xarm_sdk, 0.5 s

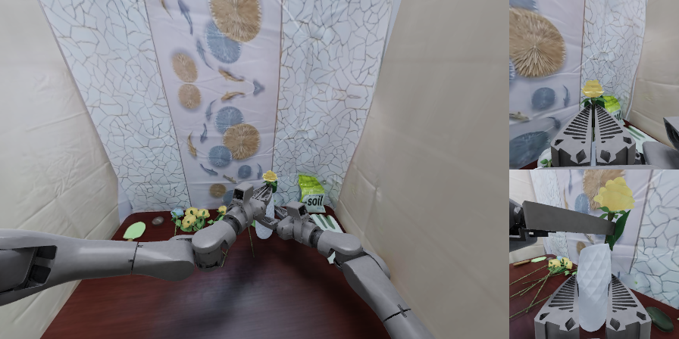R 451 -8 119, 74 63 -25, 65 -76 0, 74. L 466 -26 227, 86 -50 -9, -50 -87 5, 3. Base. Camera -118 26 647, 87 1 -50, 0 -100 -1
right.set_servo_cartesian([450.6, -8.0, 119.4, -179.9, -75.3, 40.4])
right.set_gripper_position(525)
left.set_servo_cartesian([465.9, -25.5, 227.2, 148.1, -84.1, 2.0])
left.set_gripper_position(24)
base.move(0.0, 0.0, 0.0)

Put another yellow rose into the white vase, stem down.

right.set_servo_cartesian([450.5, -7.9, 119.4, -179.9, -75.3, 40.4])
right.set_gripper_position(491)
left.set_servo_cartesian([463.9, -26.9, 222.5, 147.9, -84.4, 2.1])
left.set_gripper_position(131)
base.move(-0.1, 0.0, 0.0)
